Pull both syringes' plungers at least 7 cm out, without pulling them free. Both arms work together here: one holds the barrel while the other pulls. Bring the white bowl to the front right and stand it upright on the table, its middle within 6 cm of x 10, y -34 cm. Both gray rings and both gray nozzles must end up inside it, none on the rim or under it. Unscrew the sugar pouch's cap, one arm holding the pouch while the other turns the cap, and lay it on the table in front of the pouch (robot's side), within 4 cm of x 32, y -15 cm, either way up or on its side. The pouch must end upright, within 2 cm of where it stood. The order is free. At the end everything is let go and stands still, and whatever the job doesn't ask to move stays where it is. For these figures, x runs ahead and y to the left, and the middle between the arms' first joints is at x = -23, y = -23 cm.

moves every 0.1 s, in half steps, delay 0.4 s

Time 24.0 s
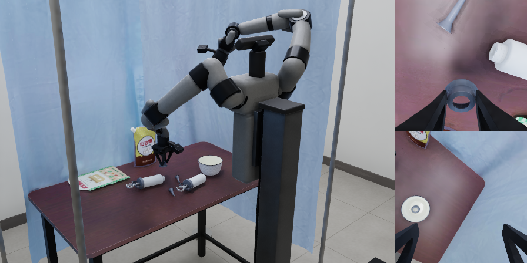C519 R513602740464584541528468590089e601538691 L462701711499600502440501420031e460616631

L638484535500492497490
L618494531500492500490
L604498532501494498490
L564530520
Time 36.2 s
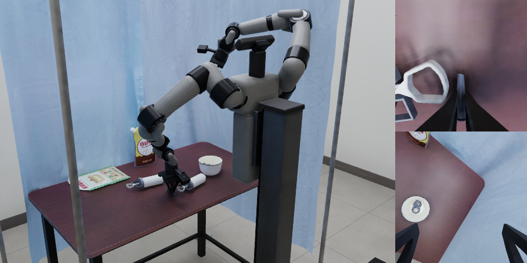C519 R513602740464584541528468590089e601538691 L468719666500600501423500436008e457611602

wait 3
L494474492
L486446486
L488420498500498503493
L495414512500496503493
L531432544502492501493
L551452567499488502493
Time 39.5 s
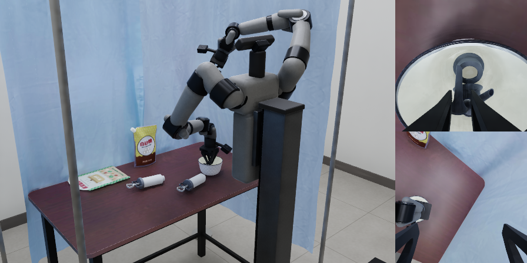C519 R513602740464584541528468590089e601538691 L512711724500600501451500413020e475633644

hold
hold
hold
R485516503500494503460 L498470499
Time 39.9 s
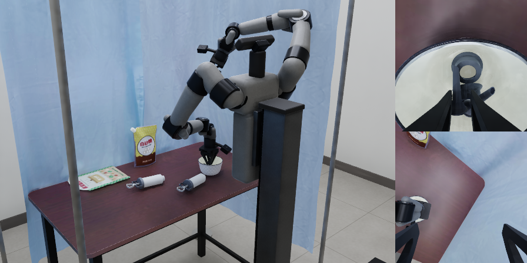C519 R513602740464584541528468590089e601538691 L511712723500600501451500413020e475632643

R468532507500486503460 L497440500
R447556510499478504466 L472418505507502501522
R433572509498472506486e452510533 L447414507514500502522
R429580510498468506500e445516537 L400432504524498502512
R429580513499468504500 L378450505531502500500
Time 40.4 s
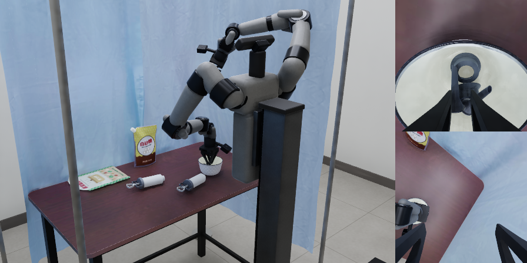C519 R509606742460582540523467591048e598539694 L512705723501600502449502414025e471629640

R424582512498468506500 L365460499531502500500
R424586509496466507500 L367458500533502499500
R425586508496466507500 L373454505535502498500
R425586508498468506500 L373454505534502500500
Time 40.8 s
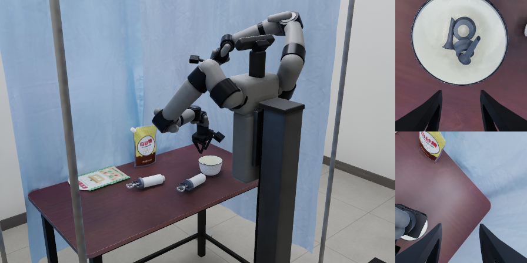C519 R496618745450580531507468594039e590542701 L497692725501598518448516416041e464622633

R425586508498468506500 L372456503533502501500
R422582503498466506500 L367458503533502501500
R422580503498466506500 L364462500534500500500
R422582503498466509500 L370462503533500499500
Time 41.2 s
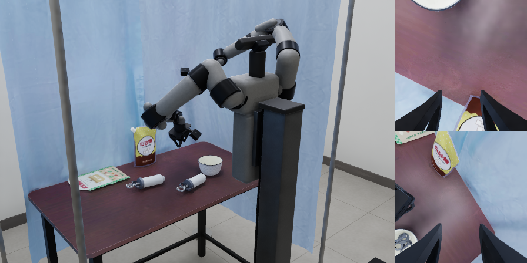C519 R481634749440578519488468594039e578552711 L472682726505590542446538425041e457614620

R428580502496468507500 L378464502531502497500
R435578500496470505500 L382466503531502497500
R444560495498476506500 L401470506528502498500
R452548491499480504500 L427474509524504499500e504522532
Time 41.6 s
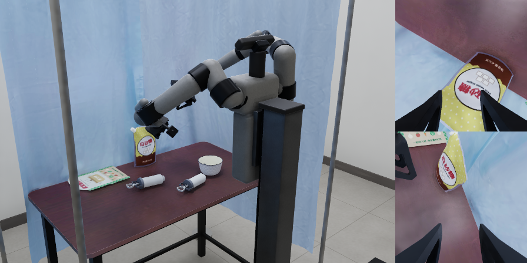C519 R466649752433574504468466588039e565566718 L445672728506576564445556438041e455610615

R467536493497484503500 L454482511517504499500e506520531
R474526494497488503500 L470488511511502496500
R487514494499494502500 L492498509505502497500
R492506494 L501500508
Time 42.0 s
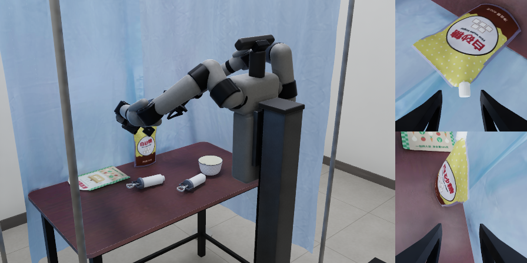C519 R455661754431572493455465582039e555580720 L422664727507562578443567452041e454611618

R495500493 L502496507
R495500493 L502496507
R497500495 L500498506
R497500495 L500498506
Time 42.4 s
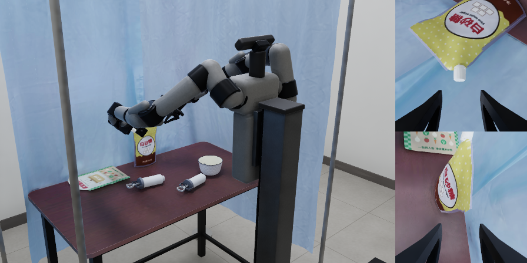C519 R452665755430571490452465581039e551585720 L418664727509558581444570455041e455613621

R498500496 L502498504
R498500496
hold
hold
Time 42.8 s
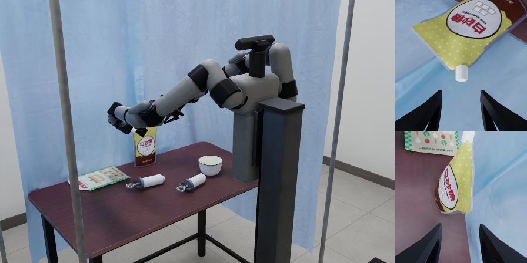C519 R452665754430571489452465580039e551585720 L418664728509558581445571456041e455613622

R478518505503498503500 L497516529
R454536511506496508500 L494532557500498500500
R450550500503496505500 L506538568
R456554484 L519530568
R467534483 L515514547e527506567
R479518485 L520504532e519512534
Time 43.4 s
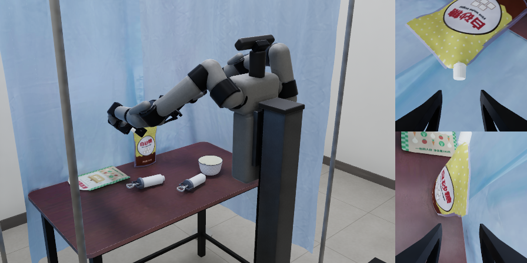C519 R447666757428569491452460579039e546589717 L415667732506559581444569454041e457614629

R491506492500500500495 L513502516501500498495
R499500504502500501495 L510510503500500497495
R500500506502500501492 L502514494497500500492
R503500505500502500492 L500504497499500502492
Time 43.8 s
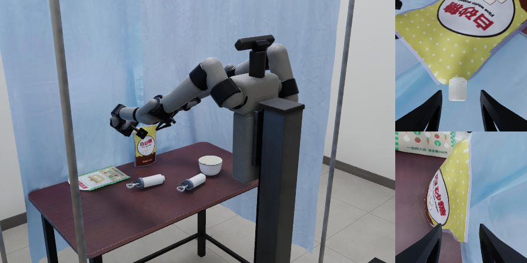C519 R441675754428569489451461578039e537598712 L416670742507557582444570456041e462615644

R502502501500502500492 L500502497500500500492
R500500503501502498492 L498504496500500500492e499494502
R502500507501502498492 L498502499500500500492
R504502508501502498492 L498500499500500500492
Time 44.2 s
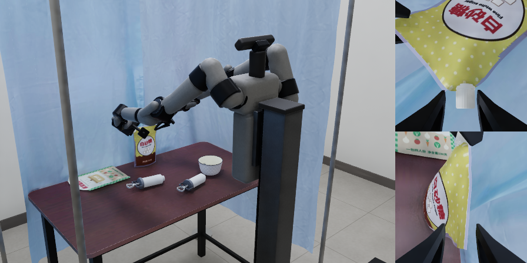C519 R440674754428568489451460578028e536599711 L418671742508557582445571456030e463616645

R503500505500502500492 L499494502500500500492
R500500500500500500493 L502498501500500500492
R500502497500500500494 L499496502500500500495
R498500499500500500495 L499498502500500500495
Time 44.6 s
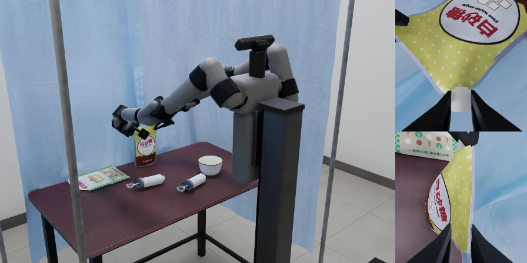C519 R440675755428569489451461578016e536599711 L418672741508558581445571455019e463616644

R498500499500500500495 L500498503500500500506
R500500500500500500495
hold
hold
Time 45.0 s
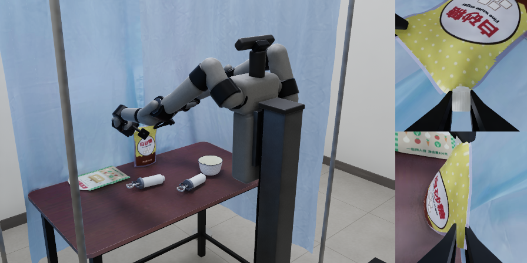C519 R440674755428569489451461578006e536599711 L418672741508558581445570455018e463615645

hold
R502500501500500500506
hold
hold
hold
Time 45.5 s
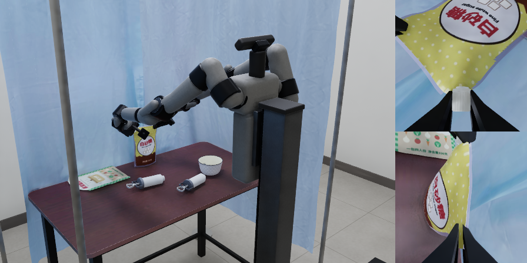C519 R440674755428569489451461578004e536599711 L418672741508558581445570455018e463615644

L500500500493492496500
L500500500485482490500
L497500495479478490500
L495502493481476489500
L495502493476472488500
L497504495472468484500
L497502495472466484500e501514490
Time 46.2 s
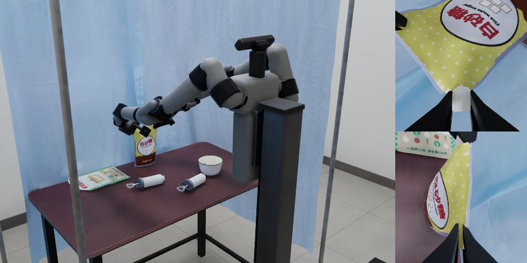C519 R441674755428569490451461578004e536599711 L418673742503565576456569443018e461615641

L497502495470466483500e503514497
L498502496471466481500
L498504496470466483500
L500504494476474488500
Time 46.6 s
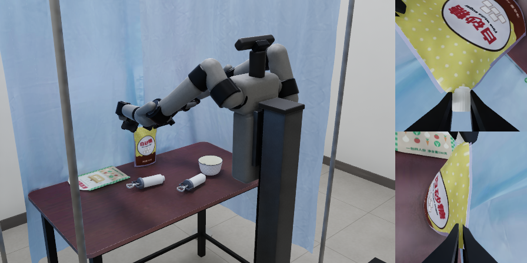C519 R441674755428569490451461578004e536599711 L418673742496579562477560423018e460617638

L498502496484480491500
L500502497491490495516
L500502497497498497516
L500504494498500499510
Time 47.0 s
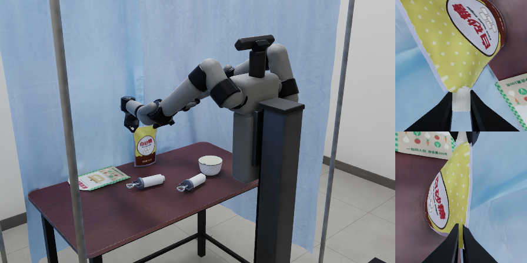C519 R440674755428569489451461578004e536599711 L417673741494589545503545411018e461617640

L499508492
L501508493
L501508493
L501506496512516507500
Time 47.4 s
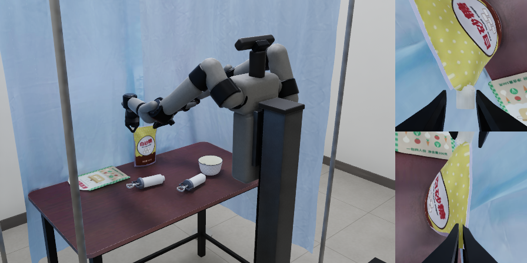C519 R440674755428569489451461578004e536599711 L417672741494590542508543410033e462616641

L500504497526530516500
L494508492532538521500
L497506495535542524500
L495502496533540523500
L495502496530536520500
L500504497527532518500
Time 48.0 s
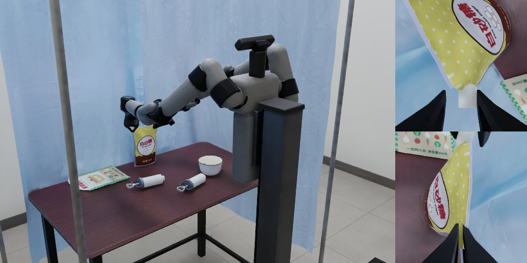C519 R440674755428569489451461578004e536599711 L418672742495582557487556418033e461617639

L508498506527532515500
L506492508521526512500
L505492507515520510500
L506494508509510505495
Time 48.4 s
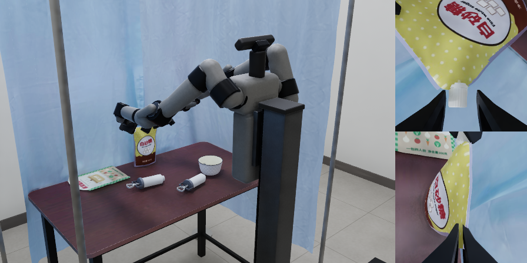C519 R440674755428569490451461578004e536599711 L417673741501567575457568440033e461617639

L508496506503502500495e503506503
L503498503500500500492
L497504495499500502492
L497502497500500500492
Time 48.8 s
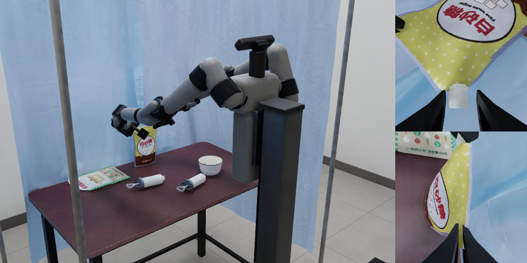C519 R440674755428569490451461578004e536599711 L418672742508558581445571455030e463616644

L500500500500500500492
L502500501500500500492
L500500500500500500492
L500498500502502501495
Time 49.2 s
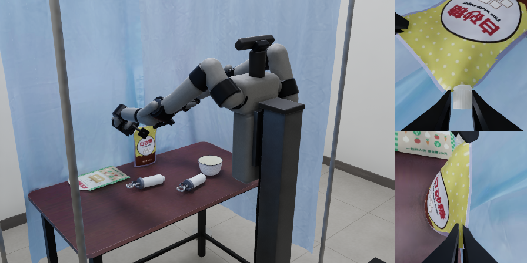C519 R440674755428569490451461578004e536599711 L417672742508558581445570455019e463616644

L500500500500502500506
hold
Le500506497
Le500508494
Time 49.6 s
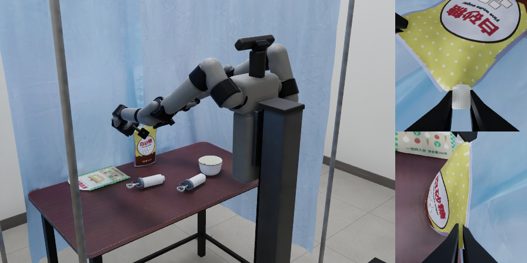C519 R440674755428569490451461578004e536599711 L417672741508558581445571455018e463616644

hold
hold
hold
L502500501491490495500
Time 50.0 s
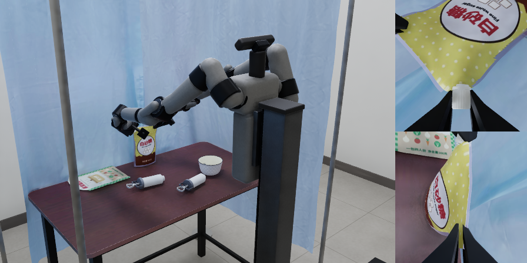C519 R440674755428569490451461578004e536599711 L417672741508558581445571455018e463616645

L500502500485480490500
L498500496481476489500
L497502495478474486500
L495500493474470484500
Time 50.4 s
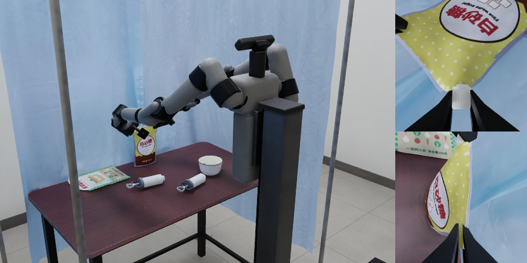C519 R441674755428569490451460578004e536599711 L417672742506560580448570452018e463617643

L498502493473466482500e507528488
L498500493470464480500e510526498
L495500493467460477500
L497500495470464480500
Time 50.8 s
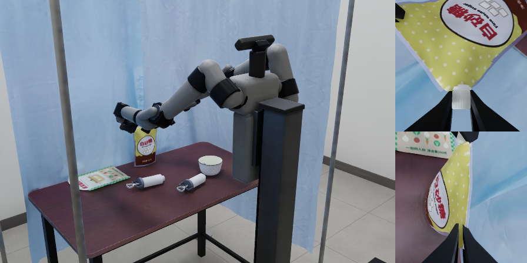C519 R441674755428569490451460578004e536599711 L417672742499572569466565432018e462621639

L497496495474468484500
L494494495485480490500
L492492494493490496500
L490490494495492496500
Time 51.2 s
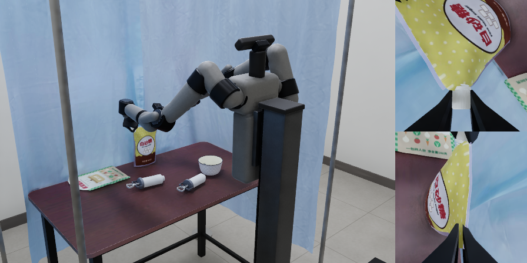C519 R440674755428569490451461578004e536599711 L417672741494586550495550413018e464624640

L492496494495494496500
L494494495
L492494494
L491492492
